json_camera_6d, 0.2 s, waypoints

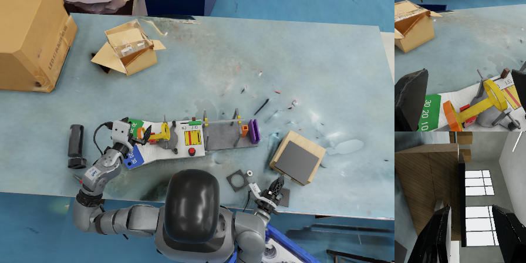R 297 172 906, 54 -78 32, 3 -36 -93, 38. L -195 -25 828, 32 -72 62, 94 29 -15, 80. Camera 983, 2 -38 -92
{"right": {"position": [0.297, 0.172, 0.906], "rotation": [-0.843, -0.509, 0.171, 0.028, -0.360, -0.933], "gripper": 0.038}, "left": {"position": [-0.195, -0.025, 0.828], "rotation": [0.078, -0.634, -0.769, 0.944, 0.295, -0.147], "gripper": 0.080}}

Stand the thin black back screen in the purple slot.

{"right": {"position": [0.297, 0.172, 0.906], "rotation": [-0.843, -0.510, 0.173, 0.027, -0.361, -0.932], "gripper": 0.037}, "left": {"position": [-0.195, -0.025, 0.828], "rotation": [0.078, -0.634, -0.769, 0.944, 0.295, -0.147], "gripper": 0.080}}
